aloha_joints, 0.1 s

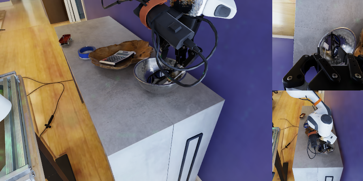R joints 2 23 -30 -119 33 127 -54, 508 -206 167, 0 28 -96, -7 96 28, 52. Camera 206 -532 432, 38 67 -64, 84 -53 -6
[0.029, 0.394, -0.525, -2.077, 0.583, 2.222, -0.947, 0.59]

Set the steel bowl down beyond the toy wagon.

[-0.034, 0.522, -0.487, -1.934, 0.633, 2.150, -0.987, 0.52]
